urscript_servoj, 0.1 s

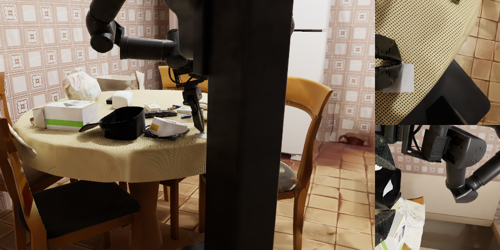R joints -16 -35 41 -66 -42 -39 86, 302 -79 211, -22 97 1, 97 22 11, 67. L joints -48 18 -111 -116 -12 61 -48, 120 -67 18, -17 -19 -97, -75 66 0, 3. Camera -1059 612 435, 85 -45 -28, -46 -89 0
servoj([-0.2787, -0.6178, 0.7241, -1.1521, -0.7387, -0.6891, 1.5001]) # right
rq_move(75) # right
servoj([-0.8323, 0.3067, -1.9326, -2.0313, -0.2023, 1.0727, -0.8295]) # left
rq_move(246) # left

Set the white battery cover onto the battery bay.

rq_move(73) # right
servoj([-0.8458, 0.3111, -1.9310, -2.0627, -0.2034, 1.0961, -0.8451]) # left
rq_move(255) # left
